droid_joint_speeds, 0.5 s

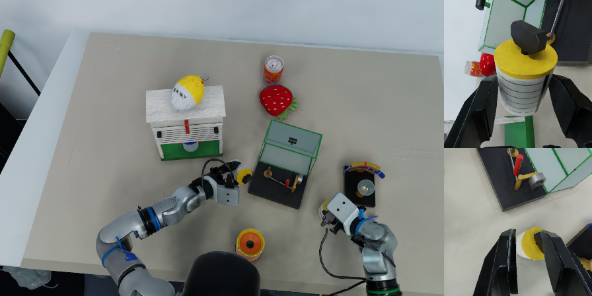R joints -8 -68 -13 -19 24 42 59, 275 -245 109, 57 42 -71, 75 -61 24, 27. L joints -51 58 -58 -11 0 15 -7, 363 -6 97, 63 -69 -36, -56 -8 -83, 46. Camera -34 12 1058, 44 3 -90, 7 -100 1

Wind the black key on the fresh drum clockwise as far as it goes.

[-0.30, -0.02, 0.42, -0.19, -0.42, -0.71, -0.08, 0.69, 0.00, 0.00, 0.00, 0.00, 0.00, 0.00, 0.00, 1.00]
